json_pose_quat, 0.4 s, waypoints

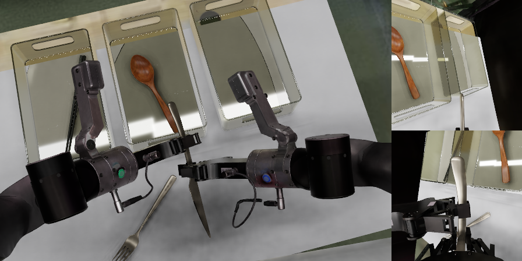R 290 22 141, 30 70 -65, 16 -71 -69, 13. L 334 21 153, 28 -70 -66, -13 -71 69, 7. Camera 125 50 945, 27 -6 -96, -23 -97 0
{"right": {"position": [0.290, 0.022, 0.141], "rotation": [0.382, -0.908, -0.018, -0.171], "gripper": 0.013}, "left": {"position": [0.334, 0.021, 0.153], "rotation": [0.382, 0.911, -0.007, 0.154], "gripper": 0.007}}

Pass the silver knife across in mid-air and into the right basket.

{"right": {"position": [0.296, -0.001, 0.142], "rotation": [0.381, -0.908, -0.019, -0.172], "gripper": 0.000}, "left": {"position": [0.325, 0.039, 0.164], "rotation": [0.370, 0.918, -0.026, 0.142], "gripper": 0.032}}
